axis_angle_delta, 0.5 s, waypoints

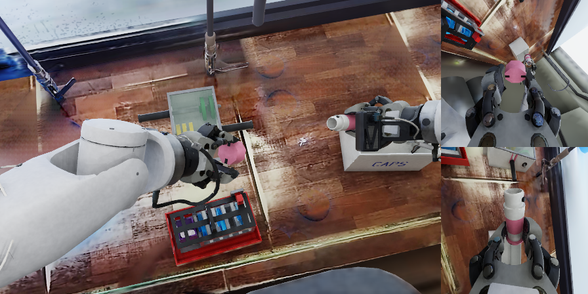R 472 -295 191, 46 58 -67, 88 -17 45, 33. L 424 -28 282, 21 -66 -72, 78 -34 53, 41. Camera 188 38 898, 37 -8 -92, -21 -98 0

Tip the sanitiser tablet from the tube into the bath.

right position: -1.0 7.6 0.1; rotation: 0.46 0.59 0.66 8.5; gripper: 0.0
left position: 0.0 0.0 0.0; rotation: 0.79 -0.41 -0.46 0.1; gripper: 0.0
